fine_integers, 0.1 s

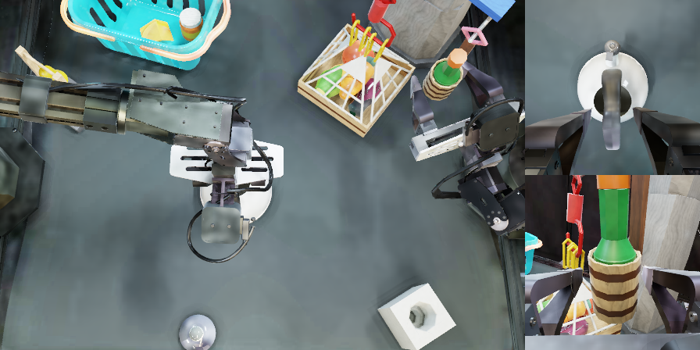R 95 -271 206, 95 31 2, 31 -94 16, 60. L -22 28 118, 1 0 -100, 1 100 0, 43. Camera -242 -14 848, 29 0 -96, 0 -100 0
9497,-27098,20620,-20652,-4976,-21559,5953,-2193,2840,11787,219,31317,-65,4338

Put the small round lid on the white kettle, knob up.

6999,-27846,20605,-20633,-4930,-21558,6060,-2189,2876,14719,-36,31402,-308,4396
